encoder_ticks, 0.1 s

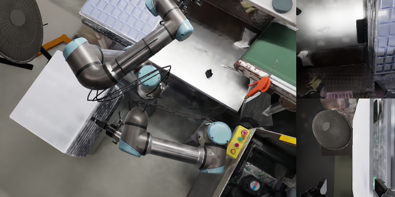R joints 207 -10 96 -263 -108 -91, -362 377 -51, -15 99 -6, 4 -5 -100, 88. L joints 73 -126 111 -104 -81 -16, 382 292 437, 49 1 -87, -1 100 1, 88. Camera -326 -33 1478, 18 15 -97, 64 -77 0
4402,1929,3142,-939,815,1016,88,2874,620,3312,866,1126,1868,88

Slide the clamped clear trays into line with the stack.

done
